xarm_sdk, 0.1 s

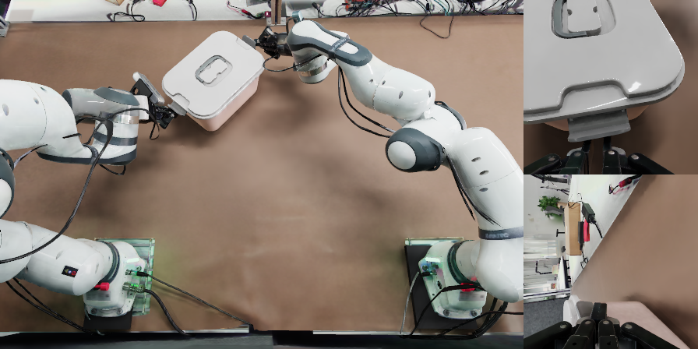R 757 75 136, 43 80 -42, -20 -37 -91, 0. L 474 352 136, 39 -45 -80, -77 -64 -1, 11. Camera -46 37 1051, 32 2 -95, 0 -100 -2
right.set_servo_cartesian([756.6, 75.2, 135.6, -114.9, 0.0, -28.4])
right.set_gripper_position(0)
left.set_servo_cartesian([474.5, 351.7, 135.5, -179.5, -36.6, -50.5])
left.set_gripper_position(112)

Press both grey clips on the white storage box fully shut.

right.set_servo_cartesian([746.1, 81.4, 159.1, -118.5, 0.1, -27.4])
right.set_gripper_position(1)
left.set_servo_cartesian([486.8, 333.2, 172.0, -180.1, -38.0, -50.5])
left.set_gripper_position(119)
